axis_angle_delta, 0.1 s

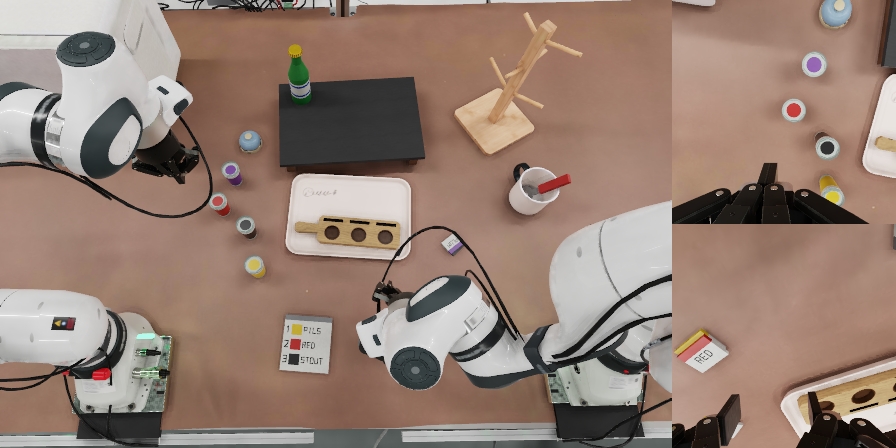R 101 -107 92, 50 -6 -86, 33 94 12, 61. L 301 346 261, 0 0 -100, 13 -99 0, 1. Camera -96 26 1037, 35 1 -94, -1 -100 -2

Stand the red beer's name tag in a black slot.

right position: -1.5 -4.2 0.2; rotation: -0.22 -0.36 0.91 15.5; gripper: 6.1
left position: 0.0 0.0 0.0; rotation: -0.93 0.17 0.32 0.1; gripper: 0.0
